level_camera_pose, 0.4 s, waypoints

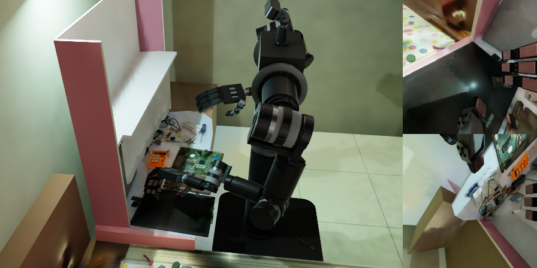R 121 1184 1976, -40 67 -62, -88 -9 46, 117, tips -36 86 166, 67 209 226, 63 236 201, 63 256 169. L -152 1301 1368, 10 82 57, 99 -14 3, 88, tips -29 -95 161, 6 -186 191, -4 -212 168, -4 -230 138. Camera 1361, 0 56 83, 100 0 0
R530796744460567438412491546117t500500500i500500500m500500500r500500500 L462825592510582557599486503088t500500500i500500500m500500500r500500500

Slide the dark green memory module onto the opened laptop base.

R530796744460567438412490546117t501501499 L464826594500581558597485521088i501500500m501500500
